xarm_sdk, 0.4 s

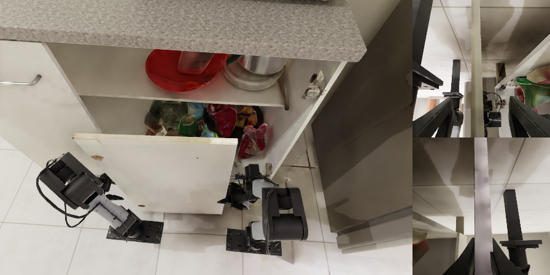R 150 -94 47, -5 72 -70, -100 -6 2, 13. L 130 306 104, 3 -71 -70, 100 4 0, 54. Camera -129 -43 1022, 51 3 -86, 9 -100 2
right.set_servo_cartesian([150.4, -94.2, 47.0, 178.5, 45.8, -87.7])
right.set_gripper_position(109)
left.set_servo_cartesian([130.1, 306.4, 104.1, -180.0, 45.7, 92.4])
left.set_gripper_position(469)

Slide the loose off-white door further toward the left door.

right.set_servo_cartesian([150.4, -94.3, 47.0, 178.6, 45.8, -87.6])
right.set_gripper_position(0)
left.set_servo_cartesian([129.8, 269.9, 105.8, -180.3, 45.0, 93.1])
left.set_gripper_position(93)
